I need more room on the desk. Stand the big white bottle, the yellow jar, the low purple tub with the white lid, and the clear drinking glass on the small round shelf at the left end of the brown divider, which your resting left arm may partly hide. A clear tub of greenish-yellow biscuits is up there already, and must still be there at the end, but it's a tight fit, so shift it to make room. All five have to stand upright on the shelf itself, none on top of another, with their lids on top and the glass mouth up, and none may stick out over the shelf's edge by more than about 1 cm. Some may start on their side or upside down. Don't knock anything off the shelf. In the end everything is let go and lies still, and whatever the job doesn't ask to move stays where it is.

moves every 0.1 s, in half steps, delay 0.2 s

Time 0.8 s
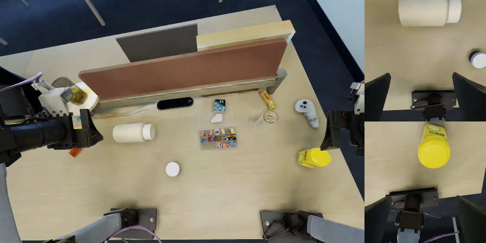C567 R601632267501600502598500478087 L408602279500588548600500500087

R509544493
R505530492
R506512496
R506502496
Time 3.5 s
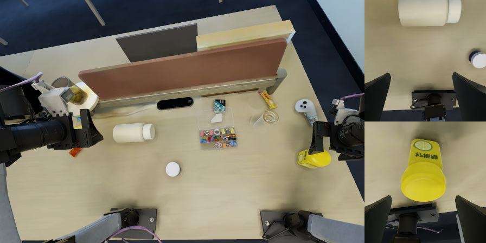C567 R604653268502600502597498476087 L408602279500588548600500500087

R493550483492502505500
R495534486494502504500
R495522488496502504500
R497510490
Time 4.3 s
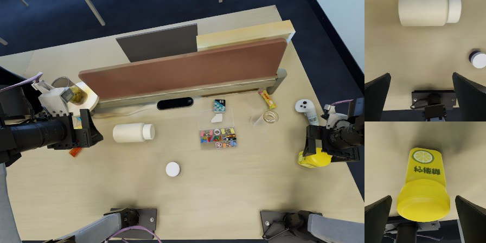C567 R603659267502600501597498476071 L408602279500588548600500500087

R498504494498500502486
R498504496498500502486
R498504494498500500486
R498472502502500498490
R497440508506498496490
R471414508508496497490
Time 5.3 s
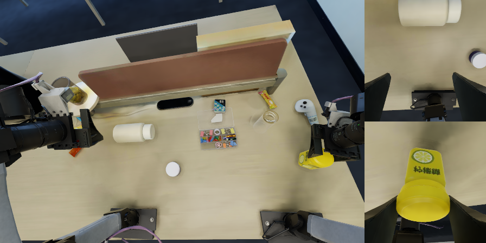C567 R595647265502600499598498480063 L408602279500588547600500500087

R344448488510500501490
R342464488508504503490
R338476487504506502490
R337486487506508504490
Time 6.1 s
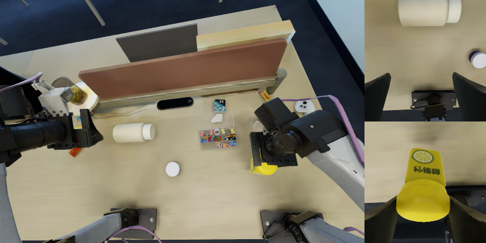C567 R539641259501600501600499496063 L408602279500588547600500500087

R427572480496508500490
R469572484494508498490
R496570480491506493490
R501558486494504496490
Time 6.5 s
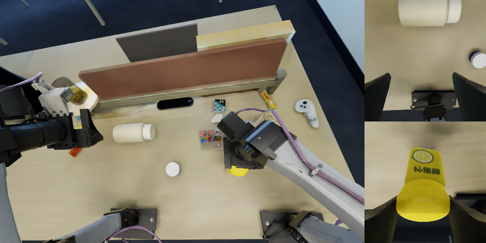C567 R527651257501600501600499494063 L408602279500588547600500500087

R501554490
R501548488
R503544488
R510542481491500493490
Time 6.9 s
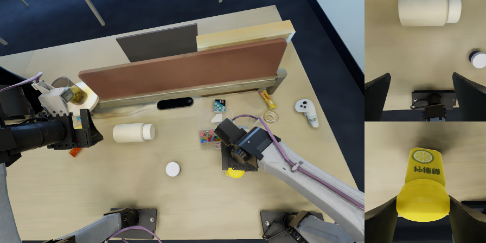C567 R527658257501600501600499493063 L408602279500588547600500500087

R514542475487500491490
R509524485492500495490
R502506496498500500490
R502508496
R502508494
R502508494
R500508494
R502508494
R502508496
R502508496
R502508494
R500508494
R500508494
R502508496
R502508496
R502508494
R496494504502500502524 L485508515508496499500
R491482511506500504524 L470516528516492499500
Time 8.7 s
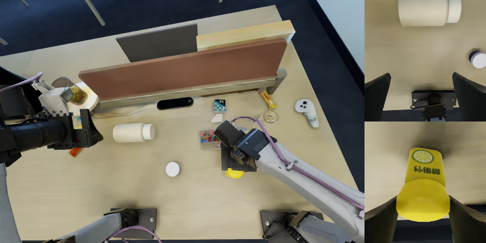C567 R527659257501600501600499493063 L408602279500588547600500500087

R491482511506500504518 L450526546526486500500
R491482511506500504500 L442524554536482501500
R493466508504500504500 L437524557542480503500
R494446506506500504500 L437528555542480503500
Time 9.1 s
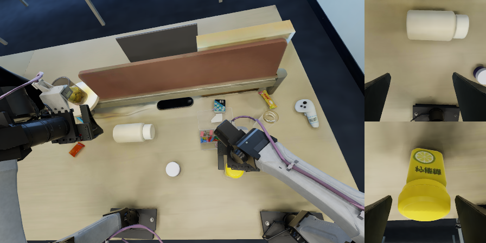C567 R527659258500600502600500493086 L400608290495581559600501507087

R499424510508500505500 L432532549542478503500
R505412510510502505500 L428534545540474505500
R538398523517500507500 L425542540536474505500
R569390536527498508500 L421548540534474503500
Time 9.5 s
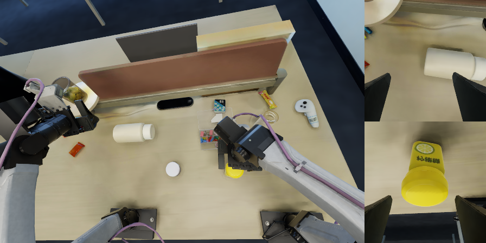C567 R527647258500600502600500492086 L386616304481559578598504520087

R607390547534494507500 L417546536532474503500
R624394550538490503500 L417546536532474503500
R633402549536484501500 L415554535528476502500
R631406544534480499500 L413558535526476502500
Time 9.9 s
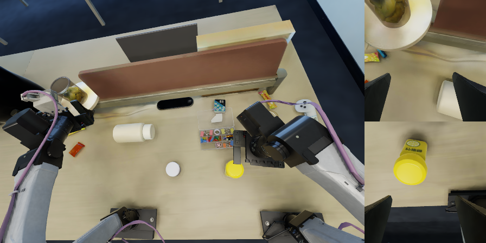C567 R541632263495599515599507488086 L374620312470539587595504531087

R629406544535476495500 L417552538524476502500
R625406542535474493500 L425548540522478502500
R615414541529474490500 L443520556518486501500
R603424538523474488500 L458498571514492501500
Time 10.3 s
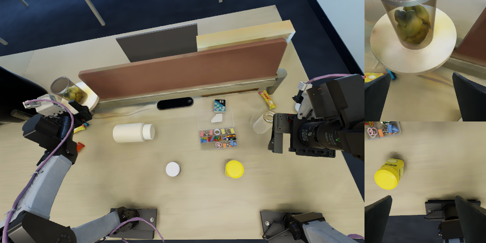C567 R567615272497593536599507491086 L360628321460521589591502541087

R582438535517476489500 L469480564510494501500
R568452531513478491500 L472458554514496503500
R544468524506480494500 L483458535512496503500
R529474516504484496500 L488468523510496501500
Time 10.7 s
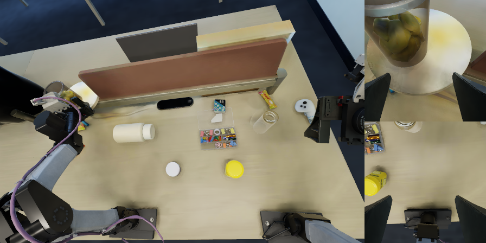C567 R580604276500589545600502496086 L355632328458520588590501543087

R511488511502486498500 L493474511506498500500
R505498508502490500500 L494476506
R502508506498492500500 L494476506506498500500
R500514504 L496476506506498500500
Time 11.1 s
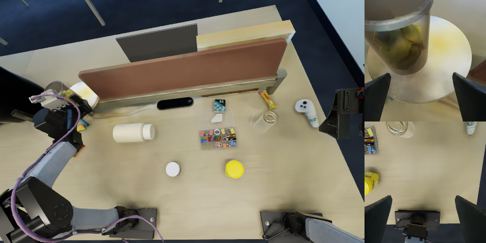C567 R584601278499588547600500501086 L355631329457520588590501543087

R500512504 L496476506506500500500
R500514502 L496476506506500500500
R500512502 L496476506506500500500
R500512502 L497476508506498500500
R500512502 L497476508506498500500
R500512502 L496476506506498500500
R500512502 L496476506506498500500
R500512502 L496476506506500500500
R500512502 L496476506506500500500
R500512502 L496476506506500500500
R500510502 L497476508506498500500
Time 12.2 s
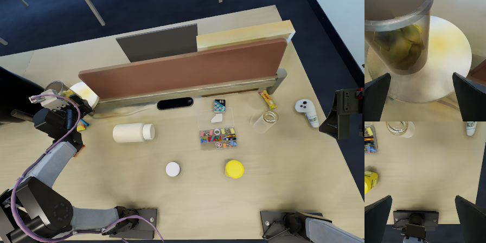C567 R584601278499589546600500502086 L355631329457520588590501543087

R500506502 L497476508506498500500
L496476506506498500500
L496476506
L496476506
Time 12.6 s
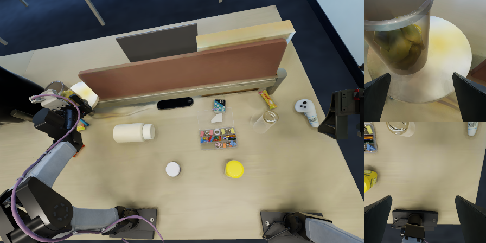C567 R584602278498589546600500503086 L355631329457520588590501543087

L476458496510500503500
L457440485514500505500
L451436480514500505500
L457434485514500505500
L480436496511502507500
L494442502511504507500
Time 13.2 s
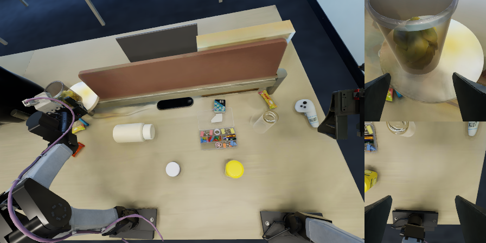C567 R584602278498589546600500503086 L348630326456519588589500545087

L500466502506502504500
L502488498502502502500
L502488498
L500488498
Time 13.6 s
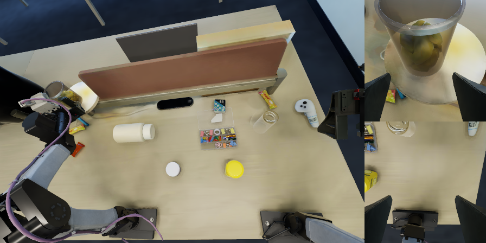C567 R584602278498589546600500503086 L348630326457518588590500544087

L500488498
L500488498
L502488498
L500486498
L500488498
L500488498
L500488498
L500488498
L500488498
L500488498
L500488498
L490482523
L482478547504498504500
L473478562506498504500
L469502566
L473526562
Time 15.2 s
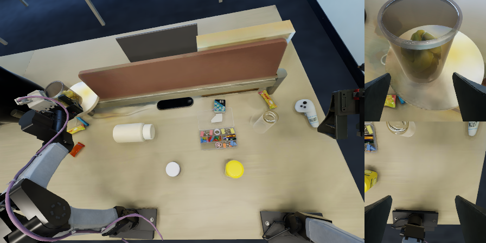C567 R584602278498589546600500503086 L345624331457514589590500544087

L475530560
L478524550
L483520543
L488520529
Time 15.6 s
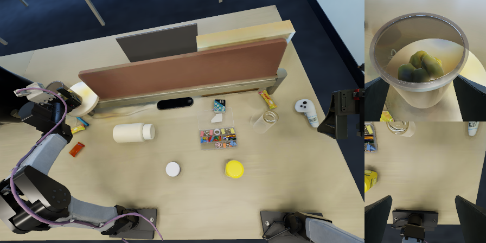C567 R584602278498589546600500503086 L342626338457514589590500543087

L492520521
L497528512496498498500
L497534508494500496500
L497536508494498496477
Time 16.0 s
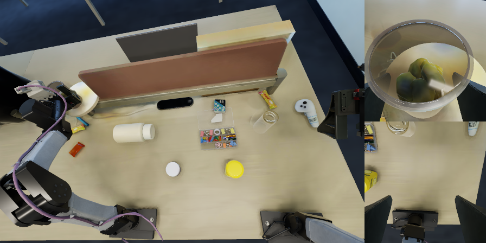C567 R584602278498589546600500503086 L341626339457514589590500543087

L499536508494498496477
L499534508494498496482
L497536508494498496482
L497536508494498496482
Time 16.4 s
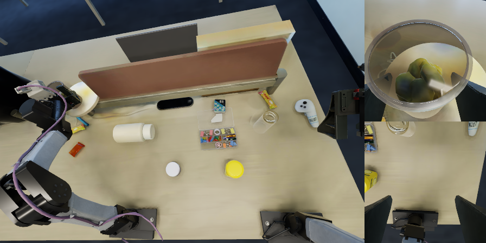C567 R584602278498589546600500503086 L341626340457515589590500543083

L494500522500498500490
L491466535504498502490
L488462547504496502490
L487462557508496503490
L487464563510498505490
L485468565510498505490
L485470563508496503490
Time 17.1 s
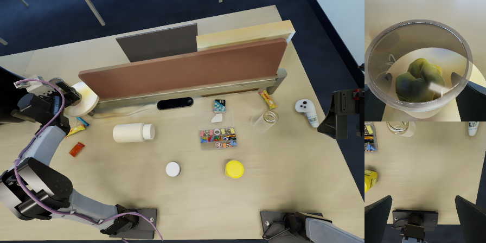C567 R584602278498589546600500503086 L340625345458516589590500543083

L485472563508496503490
L488472555510496503490
L490472549510496503490
L491476541510496503490
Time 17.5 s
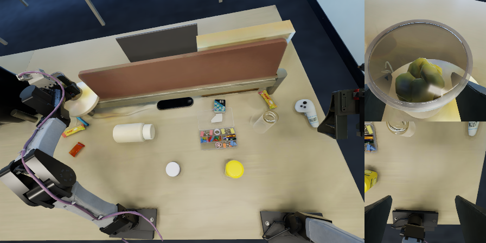C567 R584602278498589546600500503086 L338625354458516589590501543083

L491478539512496505490
L491480535512496505490
L491486533512496503490
L494504528506496500490
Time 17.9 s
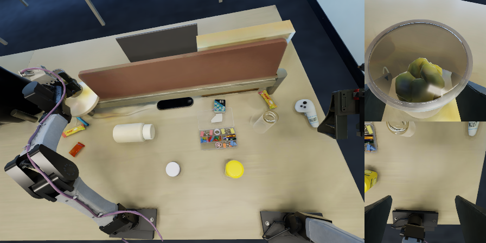C567 R584602278498589546600500503086 L337626357458515589590501543083

L496524522500496498490
L499530514496498496490
L499536508494498496490
L499536508494498496490
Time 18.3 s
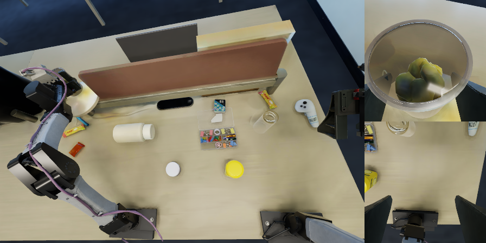C567 R584602278498589546600500503086 L337626358457514589590501543083

L499536508494498496490
L499536508494498496490
L499536508494498496490
L499536508494498496490
L499534508494498496490
L499532508
L500532506
L502532506
L502532504
L500532504
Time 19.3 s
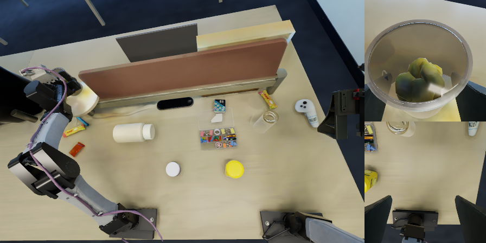C567 R584602278498589546600500503086 L337626359457514589590500543083

L502532504
L502532504
L502532504
L502532504
L502532504
L500476500504500502514
L500420494513500507500
L500422494513500507500
L500420494515500507500
L512422479511500507500
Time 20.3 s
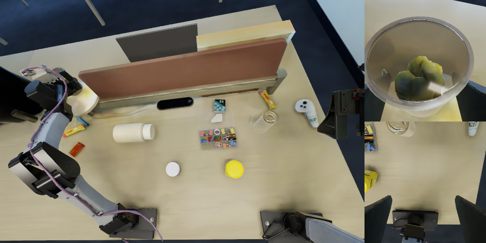C567 R584602278498589546600500503086 L337627359457515589590500544086

L521428464510500505500
L532422444510500505500
L540402431511500507500
L549386414507506511500
L556384398501514514500
